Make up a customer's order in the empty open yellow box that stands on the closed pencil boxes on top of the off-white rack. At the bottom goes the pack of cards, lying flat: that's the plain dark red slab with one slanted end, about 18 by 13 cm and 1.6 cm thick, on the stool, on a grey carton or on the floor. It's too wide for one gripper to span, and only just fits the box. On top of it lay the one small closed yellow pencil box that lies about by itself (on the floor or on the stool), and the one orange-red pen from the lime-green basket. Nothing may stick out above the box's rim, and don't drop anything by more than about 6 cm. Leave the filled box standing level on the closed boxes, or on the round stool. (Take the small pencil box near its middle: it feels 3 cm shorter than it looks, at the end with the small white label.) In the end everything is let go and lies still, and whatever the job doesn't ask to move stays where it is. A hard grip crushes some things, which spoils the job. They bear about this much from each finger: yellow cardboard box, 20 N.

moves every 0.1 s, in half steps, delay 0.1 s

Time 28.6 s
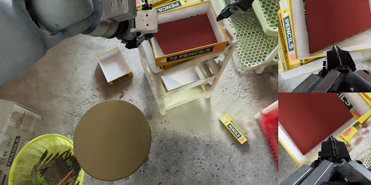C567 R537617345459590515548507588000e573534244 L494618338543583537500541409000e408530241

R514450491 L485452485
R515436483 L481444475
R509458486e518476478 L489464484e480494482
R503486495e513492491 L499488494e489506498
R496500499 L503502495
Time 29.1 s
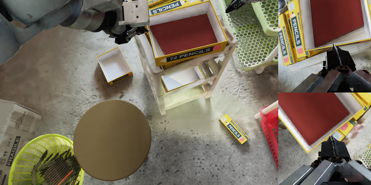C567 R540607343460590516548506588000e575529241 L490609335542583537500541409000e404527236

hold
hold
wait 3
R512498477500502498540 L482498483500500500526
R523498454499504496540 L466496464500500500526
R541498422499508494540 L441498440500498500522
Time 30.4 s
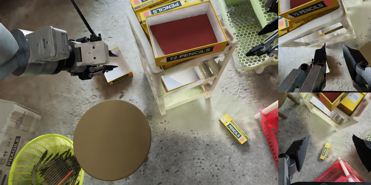C567 R555614318468593520557502582066e590515219 L466614314541583538504540408026e380533216

R543618430494512493500 L415586442495488497500
R536626448494510493500 L419592451495488497500
R530634457494510493500e500522531 L421596453493488495500
R529636462494512493500e492528542 L420596457495488495500
R533636463494512489500 L418596459495486495500e459604429
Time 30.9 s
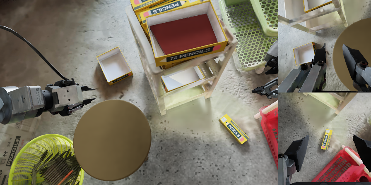C567 R567647305479596521567498574067e595519220 L441639300539583539516536408026e363556196

R532636465494512491500 L420596459495486495500e468612425
R530636467494512493500 L420594455495486495500
R532636467494512493500 L419592453495488495500
R530636467496512491500 L417588453495488495500
R531636471496512491500 L412586450495486495500
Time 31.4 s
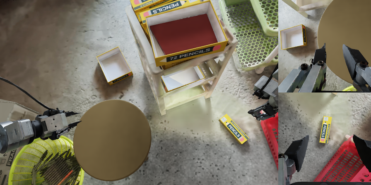C567 R574678299489597520573495568067e596532231 L422661289537584540526532409026e358582177

R523636475496512493500 L409582445495484495500e519560412
R521634482496512493500 L409578441495484495500e519528421
R515636485496512491500 L403576436495486497500
R514638489498512490500e490616541 L403574432495484497500
R509638494498510492500e488622533 L403566426495484497500
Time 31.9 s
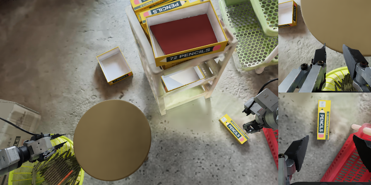C567 R580712294499598518580490559067e594555244 L399681274536584541538527412026e363597156

R507638494497508496500 L404562419495486497500e520496437
R502622502 L405554415495486497500e519484443
R503610505 L402550410493484497500
R503586505 L404552409493484497500
R503568505 L406556409496484499500
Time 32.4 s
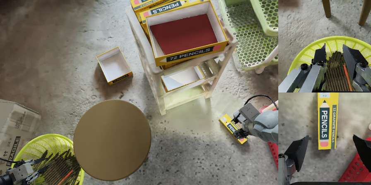C567 R581743292502599516582489556067e589583249 L376695253534584542549522416026e369598140

R504544507 L414572415495484497500e507488482
R501528506 L421586422495484497500e495490503
R501510506 L436608435493486497500
R499502504 L449622449493486497500
R499500504 L468630472493486497500
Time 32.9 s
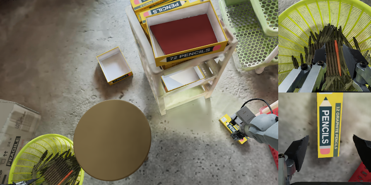C567 R582752292503599516582489556067e586592249 L358720234531585543561517423026e372603139

L478634484493486497500
Re487496507 L489622494495488497500e514578550
Re487496507 L491612494496488499500e522576547
R502498502 L491586496496490499500
R503496504 L495570497498492498500
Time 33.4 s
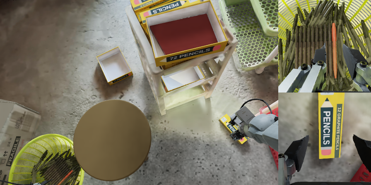C567 R581752293502599516582489556067e585592250 L356749232529586543569513428026e375619149

L492546500
L494530499498496500500
L494512499
L498504500e508510498
Le507508496
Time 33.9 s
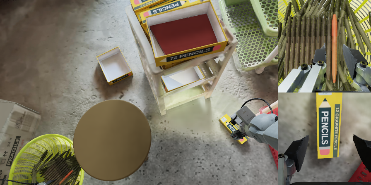C567 R581752293502599517582489556067e585592250 L355755232528586542570512430026e378626154

hold
L496498501
hold
hold
R502530500500500500494 L496520503500500500489
R504560501500502500494 L497542507500500500489
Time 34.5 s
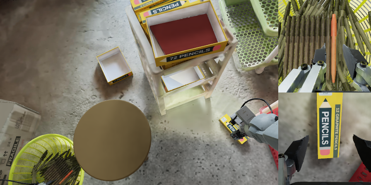C567 R581753294502599517582488556067e584595249 L354757232528586543570512430024e379629155

R504570497500502498495 L503544504500498500491
R502560500 L502534498
R501542504 L499524496e522528518
R504530501 L500518500e522526516
R504514501 L500508502
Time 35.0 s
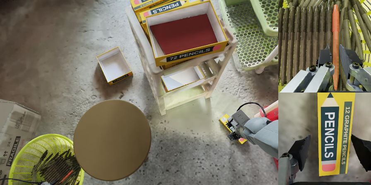C567 R582766293503599517582488556062e580606248 L355765232527586543571512430015e383635160

R502506498
hold
hold
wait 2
R500502498500500500464 L502504500
R500502500500500500464 L502508500
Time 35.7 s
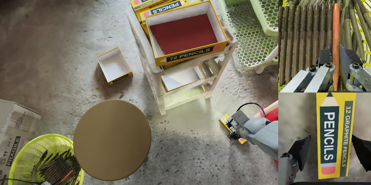C567 R582767293503599517582488556053e580608247 L354765233527586543571512430015e384636161

R500500500500500500473 L502508500
R500500498500500500490 L502510498
R500500498500500500493 L502510498
R500500500500500500493 L502512498
R500500500500500500493 L503512495
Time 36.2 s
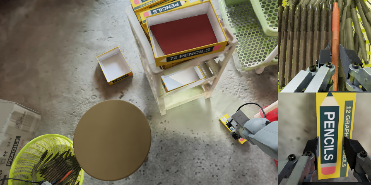C567 R582767293503598517582488555034e580608247 L354766233527586543571513430015e384637163

L500500500
L500500500500500500500
L502500500
L500500498
L500500498500500500486
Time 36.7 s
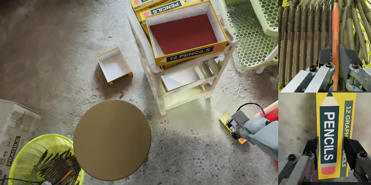C567 R582767293503598517582488555034e580608247 L354766233528586544570513430015e384637164

L500500498500500500486
L500500498500500500490
L500500498500500500493
L500502498500500500493
L500502498500500500493
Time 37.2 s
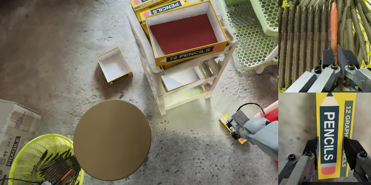C567 R582767293503598517582488555034e580607247 L354766233528585544570513430008e384637163

R500484500 L500484498
R500466500 L500468498
R503434504 L501434504
R503412505 L502408512
R501440504 L504436511
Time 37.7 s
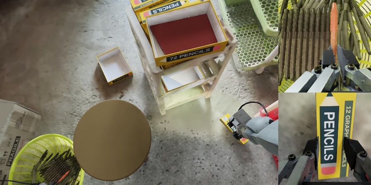C567 R582758293503599517583488555034e582600249 L354758232527586543572512431008e382632156

R500480500 L506476511
R503500495 L505498505
R504500501
R504500501 L503498504
R504500501 L503498504
R504500501 L503498504
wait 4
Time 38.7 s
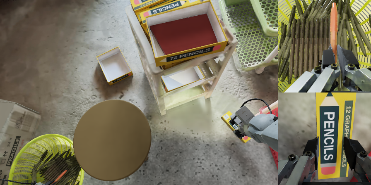C567 R582753293503599517582488555034e584592250 L354752233528586543570513430008e379627151

R500476500500496500490 L500476502
R500450500500492500490 L500454500500504500493
R499410504502486500490 L498422500500510502493
R495388505502480500490 L498400502500510502493
R492370502502478502490 L503382504502512502493
R490362500502478502490 L507376505502512502493
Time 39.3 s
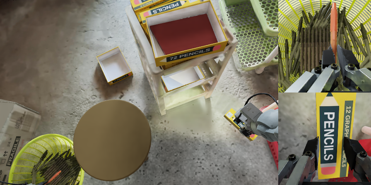C567 R582735293502598518575486565033e587575250 L354735233530585543567513427008e375616144

R490358500502478502490 L516376511500512502493
R487360505500476502490 L526378517502514502493
R483360507500476500490 L543384530502514502493
R482360512502478500490 L550390537502512502493e491438484
R475360515504476499490e501396445 L567398548502514502493e489446494
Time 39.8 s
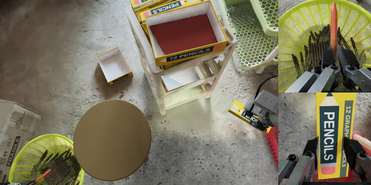C567 R580700295498598519559486579033e589544242 L360705237533585541560514421008e372600136

R475362517504476499490e500404441 L575410548501514504493
R467362521502478502490 L584416554502514502493
R470362522502476502490 L587420556504514501493
R472360524504476499490 L587422558502514502493e479470527
R472360524504476499490 L589424556502514500493e475466536
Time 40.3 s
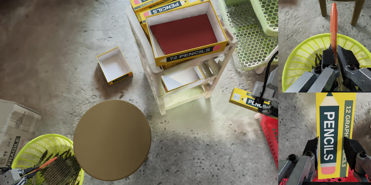C567 R574666298494598519541485590033e586521229 L378683250536585538552516416008e369592137

R468360525504476499490 L587424558502514502493
R471360528506476499490 L584426554500512502493
R468360531506476501490e489458447 L587422556502514502493
R464360534504476501490e493466455 L585422558504514501493
R449364543504476501490 L585424556502512502493e475472570
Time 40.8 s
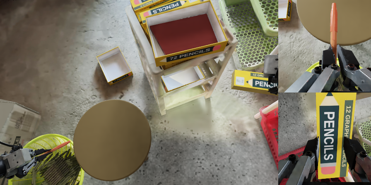C567 R566629303490598517519485597033e580507216 L402661266539585535541518411008e363586151

R441370551506476499490 L585424556502512502493e475466578
R420390561506474499490 L582426555502512502493
R408408570506476501490e470508533 L581426555502512502493
R391446577504476501504e469528557 L583424557502512502493
R384474581504476501500 L583424557502512502493
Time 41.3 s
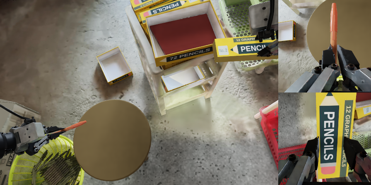C567 R549606315487598518500482598033e573506217 L421644278542585533533519408008e359580169

R379496579502480500490 L579424558503512504493
R380502581502486500490 L577424560503512504493
R397522568502492502490e459562571 L577424560502510502493
R419538555e480562561 L577424560502510502493
R451550528501500504504 L578428564502510502493
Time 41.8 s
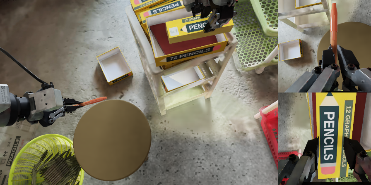C567 R523608334486598517488481597033e561517235 L443624292544585529523521405008e360570195

R472556512 L581432565502510502493e539466604
R490548500498500500490 L571444561502508502493e541472594
R493542495e524528518 L567456558502508500493
R495528497500498500504e531526514 L553470549
R489520496 L541476541500504500493
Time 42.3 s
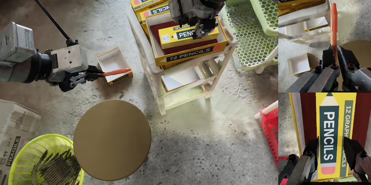C567 R519620337486597518488480597033e562525242 L464609308546585526514522404008e370561219

R491512496498498502490 L524486528
R495510497 L516492519e517470515
R495504497500500500504e515512505 L508496511e509476504
R496500499e515510503 L499500506
R489500496498498502490 L497502505
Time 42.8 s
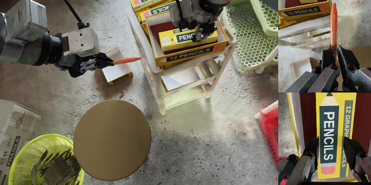C567 R519622337486597518488480597033e565527243 L468607311547585526512522403008e374556224

R493500495 L498502502
R494498499500498502504
R494498499
R496500499500500500490
hold
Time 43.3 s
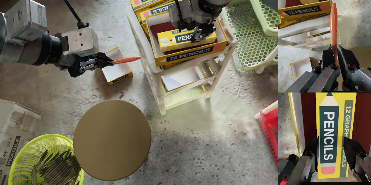C567 R518622336485597517488481597033e566528243 L468607312546585526513522403008e374556224

R498498498500500500504
hold
R500498500500500500490
hold
R500498500500500500504
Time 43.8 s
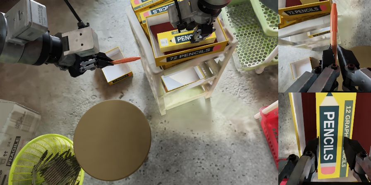C567 R518622336485597517487481597033e565528243 L468607312546585526513522403008e374556224

R500498500500500500524
R500500500500500500523
R500500500500500500517
R500500500500500500506
hold
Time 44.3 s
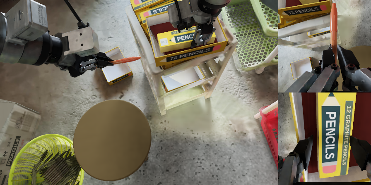C567 R518622336485597517487481597054e565528243 L468607312546585526513522403008e375556226

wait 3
R500484500 L517494515500502500493
R500468500 L534488528502506500493
R502440500 L559482547502508500493
R505424495e513482483 L571480561500508500493e570460563
R528426466e547466462 L584484573500510500493e588460572
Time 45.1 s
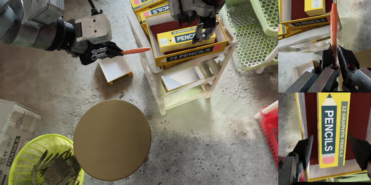C567 R519614335486598516487482597055e567525240 L477605318547585524508523403008e382553233

R553440438 L583488585502508502493
R570466414 L585498589502506500493
R571486406 L583504589
R576496401 L583508589
R574496401 L583508589
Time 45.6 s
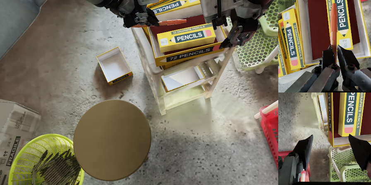C567 R535602316485597518488480597055e585515223 L502605341548585522501524403008e409549252

R564496414 L562532567
R556498423 L537552552
R540500445 L512560528
R529502462e516490460 L506556511
R514502481e502490479 L500546502
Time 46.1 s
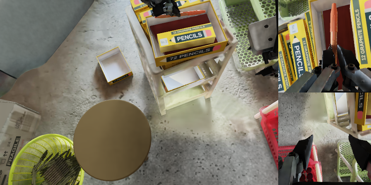C567 R547601300485597518487481597055e598512208 L513616352548585523502525403008e425555260

R507502493 L498540498
R502504498 L498526498
R502504498 L498518498
R502502498 L500512498
R502502498 L498510498
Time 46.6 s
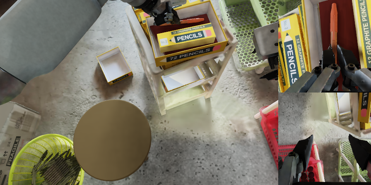C567 R548601300485597517487481597055e598511206 L513623351548585522502524403008e425558260

L498504498
hold
hold
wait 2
L500500500500502500514
L500500500500502500513
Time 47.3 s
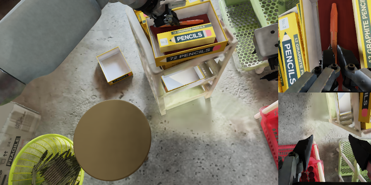C567 R548601299485597517487481597055e598511206 L513624351548585522502524403009e424559260

L498500500500500500511
hold
hold
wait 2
L500480500
L500462500
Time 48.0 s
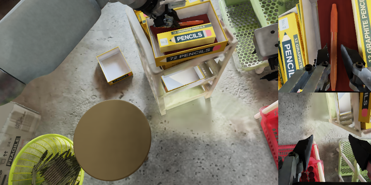C567 R548601299485597517487481597055e598511206 L512623351548585522501524403020e423557260

L493430497
L488414490
L452424463
L418446437
L402470418
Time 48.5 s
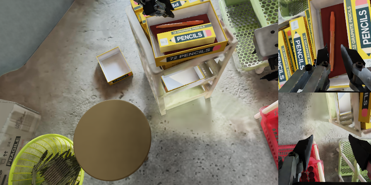C567 R548601299485597517487481597055e598511206 L501607345548585523503524403020e414551254

L408482410
L420490418
L429492431
L452494446
L466496464
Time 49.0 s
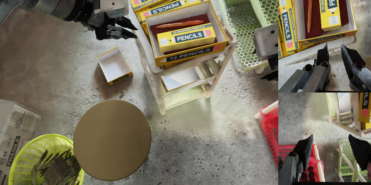C567 R548601299485597517487481597055e598511206 L481603328549584523502524403020e391549240

L486500480
L496500493e499490494
Le504488499
hold
hold
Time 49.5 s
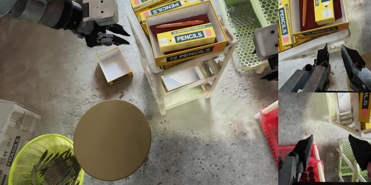C567 R548601299485597517487481597055e598511206 L479603325548585522502524403020e388548237

L504498499
hold
hold
hold
hold
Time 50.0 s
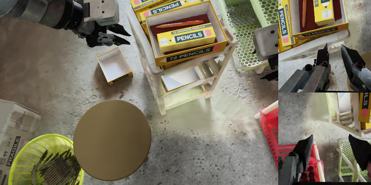C567 R548601299485597517487481597055e598511206 L479603325548585522502524403020e388548237

hold
hold
hold
hold
hold
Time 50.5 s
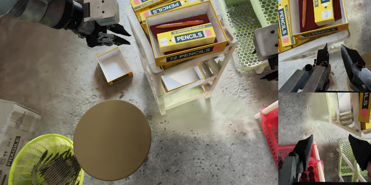C567 R548601299485597517487481597055e598511206 L479603325548585522502524403020e388548237

hold
hold
hold
hold
hold
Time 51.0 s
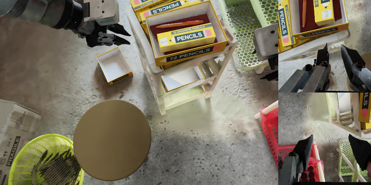C567 R548601299485597517487481597055e598511206 L479603325548585522502524403020e388548237

done
